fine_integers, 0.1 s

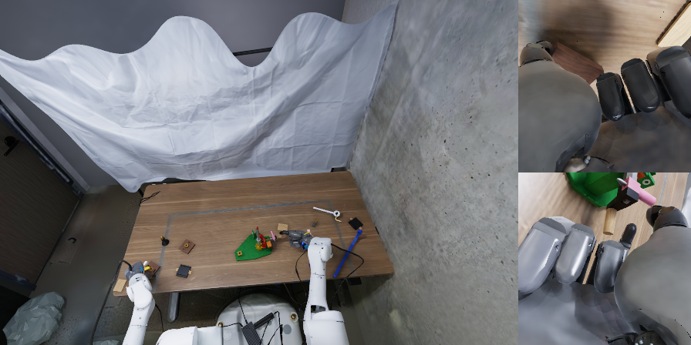R 528 -158 107, 9 98 -17, -33 19 93, 18, tips -67 -151 218, -66 -177 218, -31 -144 124, -10 -148 121, 4 -150 111. L 383 566 20, -2 -1 -100, 50 87 -2, 63, tips -60 126 229, -59 203 230, -23 143 133, -4 147 129, 11 154 118. Camera -90 -40 1311, 67 -1 -75, -6 -100 -3
52823,-15826,10686,-2820,21924,18104,1849,-6691,-15102,21802,-6576,-17678,21836,-3140,-14394,12425,-994,-14815,12137,427,-14952,11075,38332,56581,1987,-8062,-30217,201,6333,-5959,12576,22872,-5927,20280,22997,-2280,14325,13314,-355,14706,12926,1059,15439,11751

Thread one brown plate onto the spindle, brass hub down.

52825,-15814,10684,-2822,21920,18101,2061,-6648,-15177,21776,-6544,-17598,21808,-3142,-14400,12415,-988,-14802,12157,423,-14969,11059,38400,56649,4041,-8083,-30234,152,2034,-5960,12574,22872,-5928,20281,22996,-2284,14330,13303,-355,14706,12926,1053,15450,11739
